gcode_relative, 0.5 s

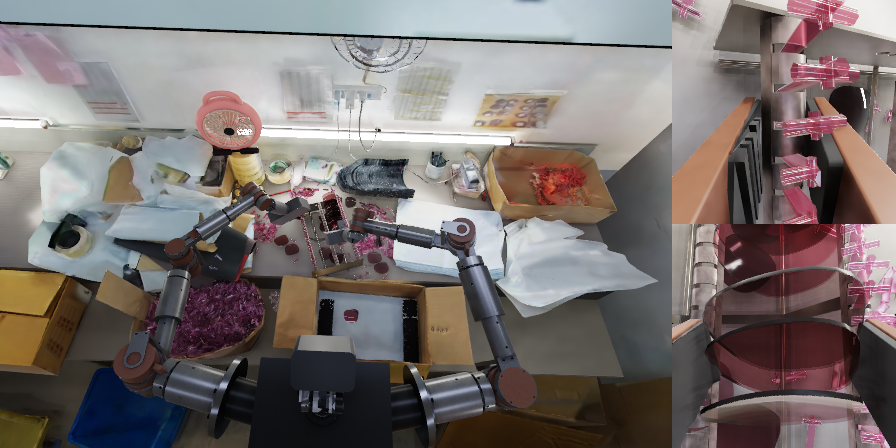R 579 -31 237, 50 16 -85, 30 -95 0, 56. L 677 138 207, 39 -35 -85, 27 -84 47, 17. Camera -94 -12 1430, 52 0 -86, 4 -100 2

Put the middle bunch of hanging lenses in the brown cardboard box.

T1 G91 G1 X-1.3 Y3.5 Z25.8 A0.0 B0.0 C0.0 S52.9
T2 G91 G1 X0.0 Y0.0 Z0.0 A-0.1 B0.1 C-0.2 S13.7
